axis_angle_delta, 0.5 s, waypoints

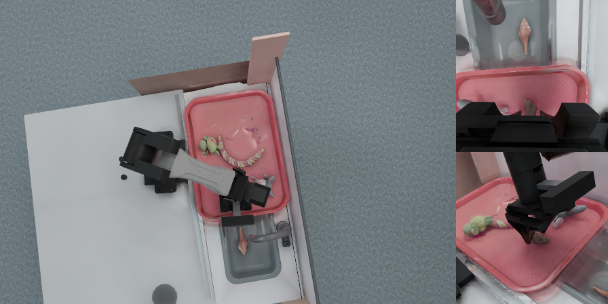R 216 -94 23, -2 -23 -97, -100 0 2, 42. Camera 203 -109 1168, 0 11 -99, 100 -8 0

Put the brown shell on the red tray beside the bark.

position: -1.3 -3.0 4.5; rotation: 0.24 -0.89 -0.39 0.4; gripper: 4.1
